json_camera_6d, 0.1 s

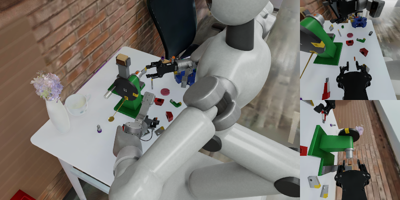R -2 -136 1252, -96 21 -18, 0 -67 -74, 50. L 1 86 1189, 27 -17 95, 94 26 -22, 29. Camera 983, 0 -68 -73
{"right": {"position": [-0.002, -0.136, 1.252], "rotation": [0.276, 0.712, -0.646, -0.002, -0.671, -0.741], "gripper": 0.050}, "left": {"position": [0.001, 0.086, 1.189], "rotation": [0.211, -0.950, -0.230, 0.940, 0.262, -0.217], "gripper": 0.029}}

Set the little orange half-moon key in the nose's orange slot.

{"right": {"position": [-0.002, -0.136, 1.252], "rotation": [0.276, 0.712, -0.646, 0.000, -0.672, -0.740], "gripper": 0.050}, "left": {"position": [0.006, 0.091, 1.190], "rotation": [0.197, -0.946, -0.257, 0.940, 0.256, -0.224], "gripper": 0.030}}
